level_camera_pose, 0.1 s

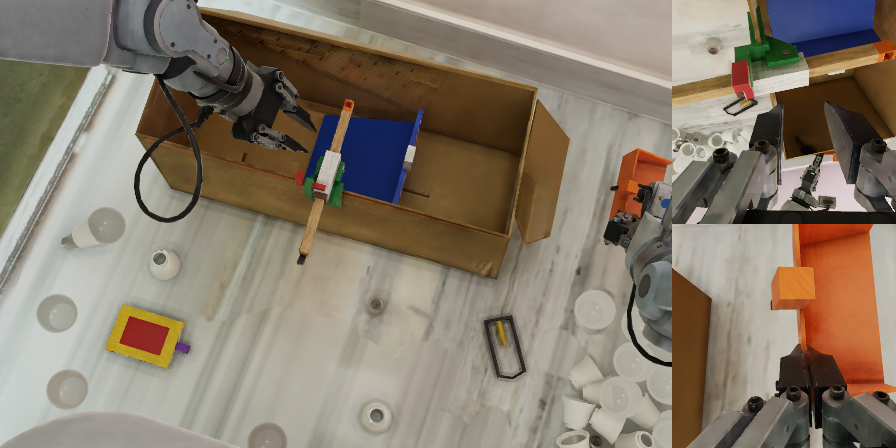R 409 1074 355, 10 81 58, 97 6 -24, 2. L -37 915 401, 52 86 -5, 35 -16 92, 27. Camera 1211, 0 95 30, 100 0 0
R602769339510581558597506476002 L491729350552586495535484592027

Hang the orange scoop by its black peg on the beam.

R593753337530575559591497459000 L492730353553585496536482591028
